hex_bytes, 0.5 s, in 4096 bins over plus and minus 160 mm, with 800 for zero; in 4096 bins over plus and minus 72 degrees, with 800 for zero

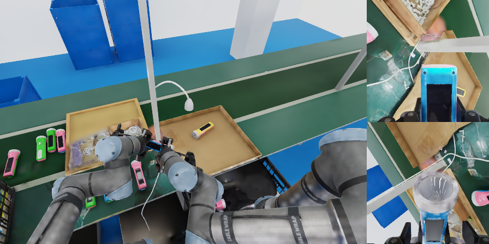R -91 683 498, -33 59 74, -26 70 -67, 66. L -143 706 545, 26 73 63, 28 -68 68, 41. Camera 962, 1 72 70, 100 -1 0

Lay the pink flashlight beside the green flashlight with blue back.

8018007FB8008008003F67FB7FB80A800800800FC4
